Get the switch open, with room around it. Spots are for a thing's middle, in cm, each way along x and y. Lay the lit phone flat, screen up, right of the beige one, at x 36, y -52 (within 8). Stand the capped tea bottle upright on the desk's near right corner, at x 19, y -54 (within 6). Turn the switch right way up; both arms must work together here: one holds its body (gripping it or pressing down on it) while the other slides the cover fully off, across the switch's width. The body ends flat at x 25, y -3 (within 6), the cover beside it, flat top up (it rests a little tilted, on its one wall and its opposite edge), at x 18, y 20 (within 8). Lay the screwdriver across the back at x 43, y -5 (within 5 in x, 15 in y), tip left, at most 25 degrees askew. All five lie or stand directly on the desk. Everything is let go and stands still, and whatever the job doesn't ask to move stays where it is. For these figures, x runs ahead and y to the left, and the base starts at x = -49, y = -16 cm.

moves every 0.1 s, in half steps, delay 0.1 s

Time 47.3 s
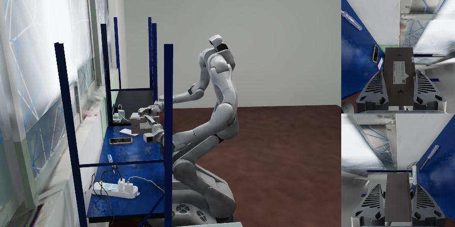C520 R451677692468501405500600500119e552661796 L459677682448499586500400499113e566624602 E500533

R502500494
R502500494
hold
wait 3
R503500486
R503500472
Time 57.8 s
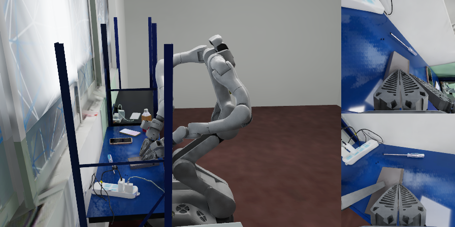C520 R451725670453582466454510588000e489613774 L456725656427564525464433565000e588629607 E500533

R502512502e498492490 L498510502
R504512502e497490488 L502512500
R500500500 L500500500
R500500500 L500500500
R502494502
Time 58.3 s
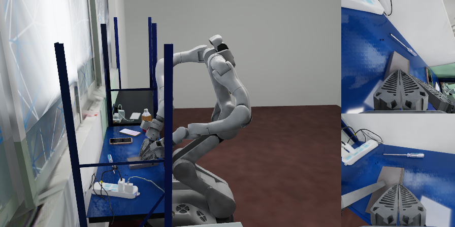C520 R451725670453582466454511588000e488611773 L455725656427563525464433565000e588630608 E500533

R504498502
hold
Re502508506
Re502508506
R504504500
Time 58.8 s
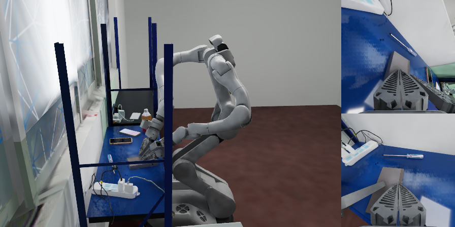C520 R451724671453582466454511588000e488611774 L455725656427563525464433565000e588630608 E500533

R504502500
hold
hold
hold
hold
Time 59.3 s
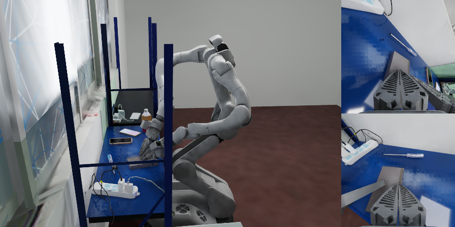C520 R452724671453582466454510588000e488611774 L455725656427563525464433565000e588630608 E500533

hold
R500504502
R498506504
R498508504
R498508504
R498508504
R498506504e496492494
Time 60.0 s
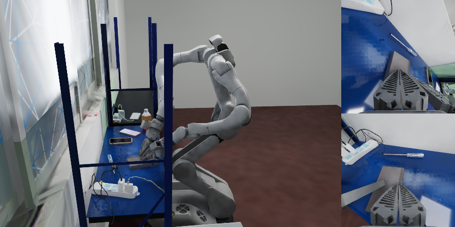C520 R452725671454582466454511588000e488612774 L455725656427563525464433565000e588630608 E500533

R498506504e496492496
R496502504
R496502504
R496502504
R498502504
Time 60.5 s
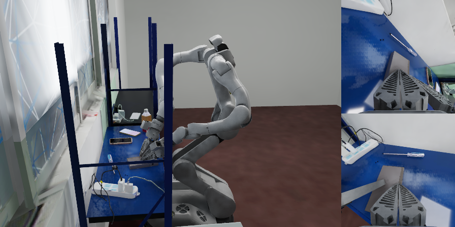C520 R452725671454582466453511588000e488611774 L455725656427564525464433565000e588630608 E500533

R498502504
R498502504
R498502504 L502506494
R498504504 L505510486
R498504504 L509510476
R498504504 L513512471
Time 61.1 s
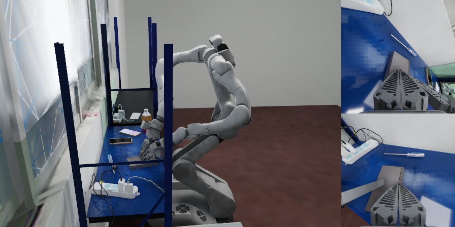C520 R452725671454582465454511588000e488611774 L455725655426563525465433565000e588629607 E500533

R498504504 L514514469
R498504504e494486492 L511508471
R498504504e494484490 L514510467
R500502504 L516512469
R500504504 L516512467
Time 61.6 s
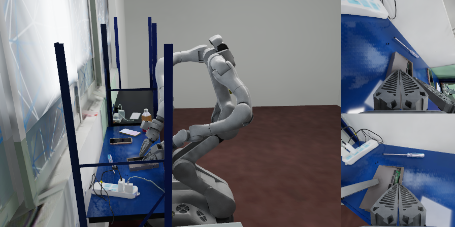C520 R451725671453581465454511588000e488609773 L457726648426563525465432565000e589626606 E500533

R500504504 L516512467
R500504504 L518514467
R500504506 L516510469
R500504506 L516510469
R500504504e496488492 L516510469e510496500
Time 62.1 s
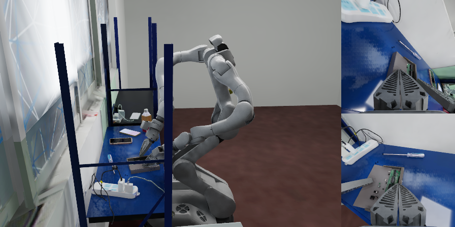C520 R451725670453581465454511588000e487609772 L459727641426563525465432565000e591623605 E500533

R500504504e494486492 L516512469e512498503
R500502504 L515512471
R500504506 L518512467
R500504506 L518512467
R500504504 L520512465
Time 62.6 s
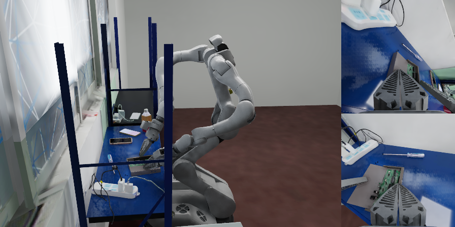C520 R451725670453581465454511588000e487607771 L461727634426562525465432565000e592621604 E500533

R500504504 L524510463
R502504504 L524508465
R502504504 L522506467
R500504504 L524506459
R500504504e496488492 L526506453
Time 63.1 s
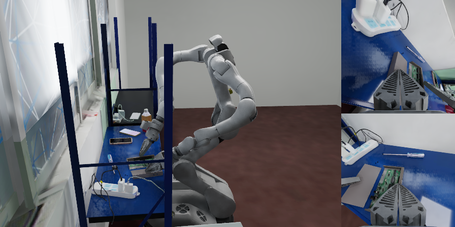C520 R451725670453581465454511588000e487607771 L465727625426563525465433565000e594618603 E500533

R502504504e496488492 L529506449
R502502504 L531506447
R502504504 L531508445e510492500
R502504504 L531508447e508494500
R502504504 L531508447
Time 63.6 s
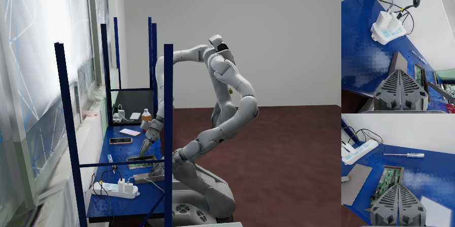C520 R451725671453581465454511588000e487606770 L470727613426563525465433565000e595614602 E500533

R502504504 L531508445
R502504504 L526508453
R502504504 L524508461
R502504504 L517508477
R502504504 L510508491
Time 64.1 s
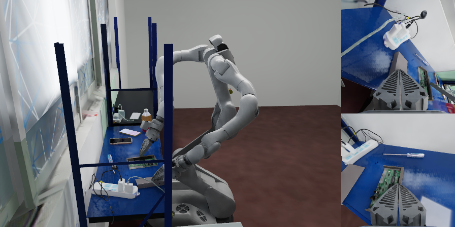C520 R451725671453581465454511588000e486605771 L475727603426563525464432564000e595611601 E500533

R502478506 L508482496
R500452506 L508456496
R495424512494500508540 L512430501502502500540
R495414526489500513540 L522422499502502500540
R494414540487500517540 L532422498500500498540e555464513
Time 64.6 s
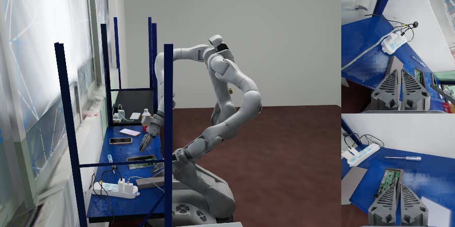C520 R453714674451579463453511588035e485599775 L475713600426562525465433565035e600605601 E500533

R494414544485500519540 L536424496500500498540e555468517
R495448526489502511540 L524458501502500498540
R494480506496502502527 L514496505502500498528
R496492496500500500511e498490494 L504500502500500500513
R498496496e498490492
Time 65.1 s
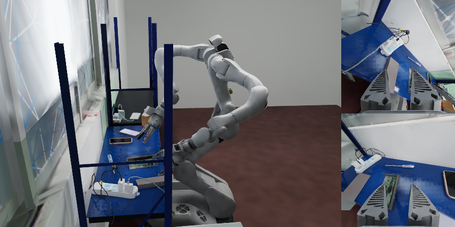C520 R452704681444572459453513587087e483592782 L480703600427564525464433565088e607600602 E500533

R500496494
R498496498 L498498498
R498496498 L498496498
R498498498 L498498498
hold
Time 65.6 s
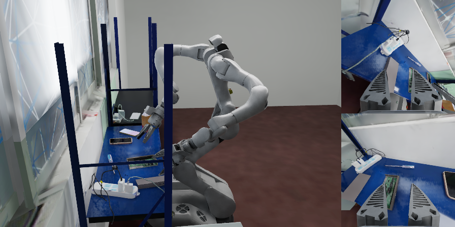C520 R452703680444572459453513587088e483591781 L480703600427563525464433565090e608600602 E500533

hold
hold
hold
hold
hold
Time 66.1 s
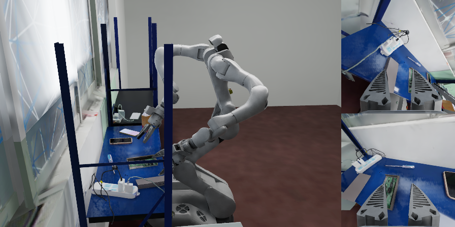C520 R452703680444572459453513587088e483591781 L480703600427563525464433565090e608600602 E500533

hold
hold
hold
hold
hold
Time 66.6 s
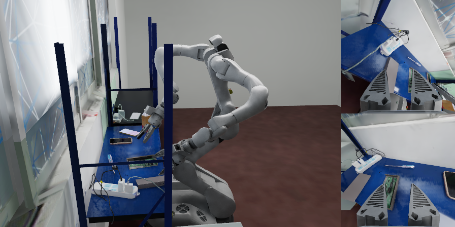C520 R452703680444572459453513587088e483591781 L480703600427563525464433565090e608600602 E500533

hold
hold
hold
hold
hold
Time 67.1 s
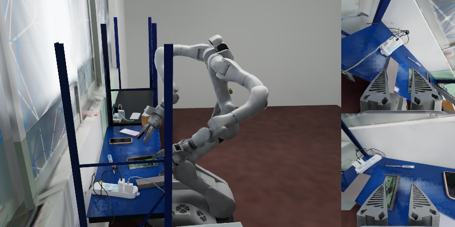C520 R452703680444572459453513587088e483591781 L480703600427563525464433565090e608600602 E500533

done
